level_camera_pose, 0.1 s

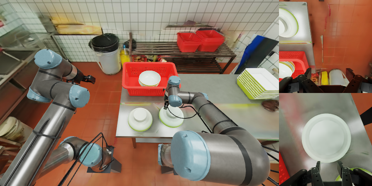R 222 794 495, 1 100 0, -38 0 -92, 47. L -344 501 494, 0 88 47, -100 -1 2, 88. Camera 932, 0 78 63, 100 1 0
R556699374501600500462500408047 L414625374500588547400499502088

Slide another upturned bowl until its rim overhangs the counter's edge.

R556700374500600500462500408065
